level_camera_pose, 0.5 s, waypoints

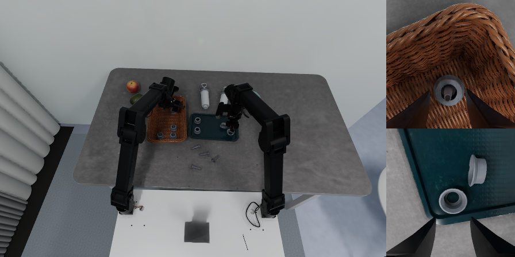R 206 868 571, 1 100 -1, 29 1 96, 34. L -107 900 709, 16 92 36, 92 -1 -38, 35. Camera 953, 1 84 54, 100 -1 0
R552717393501600499529501596034 L473725427516592536592499462035

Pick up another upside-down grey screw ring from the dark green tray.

L473724428516592536592499462048
